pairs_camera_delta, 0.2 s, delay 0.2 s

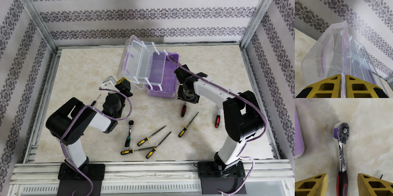R 198 1 1025, 11 23 97, 96 25 -16, 33. L -109 -87 977, 17 -85 50, 75 -21 -62, 2. Camera 965, -2 -49 -87

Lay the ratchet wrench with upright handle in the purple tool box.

R: position x=+0 y=+0 z=+0 rotation rx=+0.1 ry=+0.0 rz=+0.0 grip=-1 | L: position x=+8 y=-3 z=-2 rotation rx=+1.7 ry=-2.4 rz=+3.7 grip=-2
